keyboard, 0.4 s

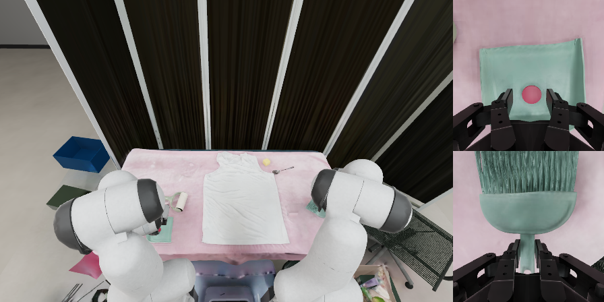R 590 1017 505, 1 100 -2, 69 1 72, 19. L -341 1050 443, 0 100 1, 1 1 -100, 45. Camera 1085, 1 73 69, 100 -1 0

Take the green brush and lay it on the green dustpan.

R> a23 r50 w1 k1 e8 j1 x19 L> r25 x1
